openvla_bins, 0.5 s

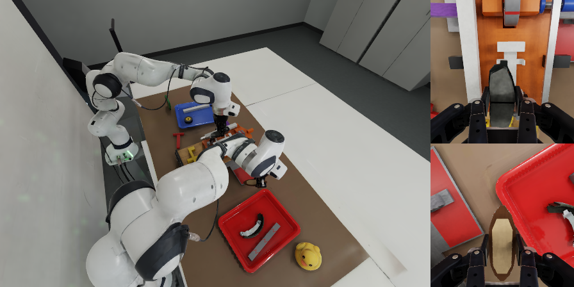R 206 190 875, 0 63 77, 3 77 -63, 37. L 31 -62 985, 1 61 80, 46 70 -54, 38. Camera 951, 0 -61 -79

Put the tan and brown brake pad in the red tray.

152 168 129 128 140 142 1 132 143 134 128 128 128 1
